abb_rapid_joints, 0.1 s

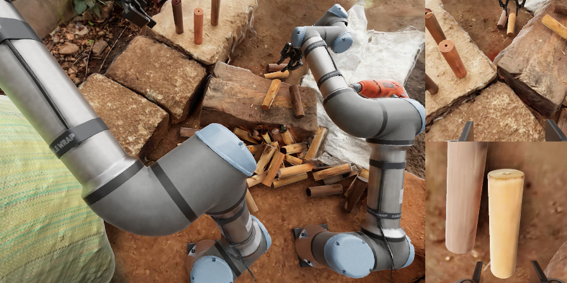R joints -93 -155 -39 -87 118 74, 816 -261 17, -15 47 -87, -98 -19 6, 46. L joints -59 -121 -37 -120 58 106, 699 309 457, 17 -52 -84, -95 -30 0, 67. Camera 190 234 924, 29 -11 -95, -12 -99 7
T_ROB_R: MoveAbsJ [-92.8,-155.0,-38.7,-87.4,117.7,73.8], vmax, fine, tool0;
T_ROB_R: g_MoveTo 46.0;
T_ROB_L: MoveAbsJ [-58.7,-121.3,-37.4,-120.1,57.7,105.6], vmax, fine, tool0;
T_ROB_L: g_MoveTo 67.4;

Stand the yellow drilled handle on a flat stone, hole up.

T_ROB_R: MoveAbsJ [-91.0,-155.0,-46.6,-78.3,118.2,76.0], vmax, fine, tool0;
T_ROB_R: g_MoveTo 45.2;
T_ROB_L: g_MoveTo 67.2;
